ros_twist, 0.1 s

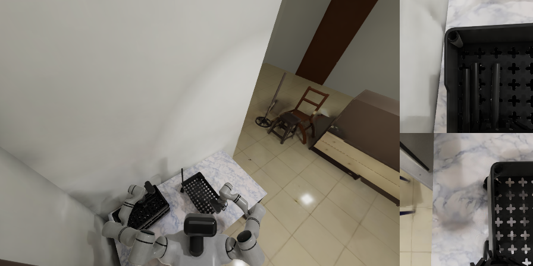R 303 -180 96, 0 0 -100, 80 59 0, 7. L 304 403 128, 10 10 -99, -73 -67 -14, 22. Camera -114 7 1340, 70 -1 -71, 1 -100 3

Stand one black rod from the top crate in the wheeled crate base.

right_twist: {linear: {x: 0.000, y: 0.000, z: 0.000}, angular: {x: 0.00, y: 0.00, z: 0.00}}
right_gripper: {position: 0.000}
left_twist: {linear: {x: 0.006, y: 0.001, z: -0.007}, angular: {x: 0.02, y: -0.01, z: 0.00}}
left_gripper: {position: 0.017}
